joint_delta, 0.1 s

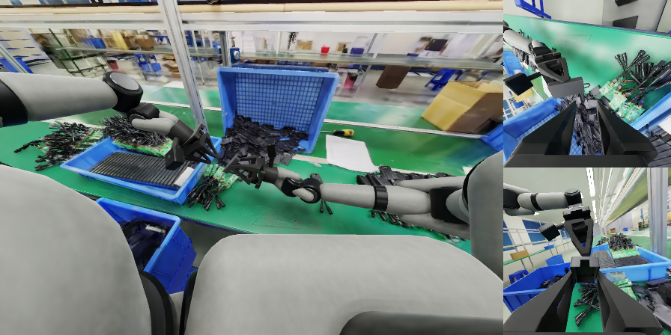R joints -36 46 -75 -116 56 -27 -25, 379 114 169, 13 96 24, 97 -7 -24, 35. L joints -79 72 -74 -97 -40 -70 -9, 388 185 188, -2 -62 -79, -2 79 -62, 34. Torso joints 520. Base. Camera 62 61 482, 70 0 -72, 1 -100 0

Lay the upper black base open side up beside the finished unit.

R503519500496502492489465 L503497504483471500501501
